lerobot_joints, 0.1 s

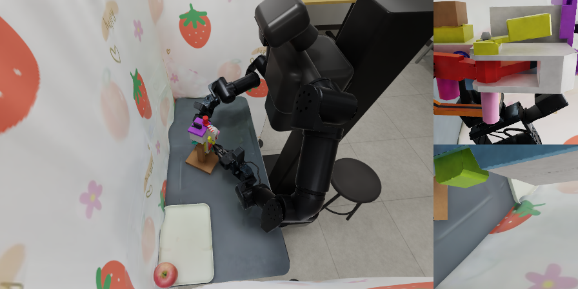R joints 12 -22 20 -109 1 22 34, 376 -49 106, 47 74 -48, 84 -55 -1, 0. L joints -19 47 -92 -87 24 -46 19, 277 32 131, 60 -80 -2, -80 -60 -1, 0. Camera 323 575 956, -5 -56 -83, -100 10 0
{"right_j1.pos": 12.3, "right_j2.pos": -21.6, "right_j3.pos": 20.4, "right_j4.pos": -108.5, "right_j5.pos": 0.6, "right_j6.pos": 21.8, "right_j7.pos": 34.4, "right_grip.pos": 0, "left_j1.pos": -18.8, "left_j2.pos": 46.8, "left_j3.pos": -92.2, "left_j4.pos": -86.9, "left_j5.pos": 24.3, "left_j6.pos": -46.0, "left_j7.pos": 19.3, "left_grip.pos": 0}

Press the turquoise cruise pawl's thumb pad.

{"right_j1.pos": 12.2, "right_j2.pos": -21.5, "right_j3.pos": 20.5, "right_j4.pos": -108.3, "right_j5.pos": 0.7, "right_j6.pos": 22.2, "right_j7.pos": 34.2, "right_grip.pos": 0, "left_j1.pos": -18.8, "left_j2.pos": 46.6, "left_j3.pos": -92.0, "left_j4.pos": -86.7, "left_j5.pos": 24.3, "left_j6.pos": -46.2, "left_j7.pos": 19.6, "left_grip.pos": 0}
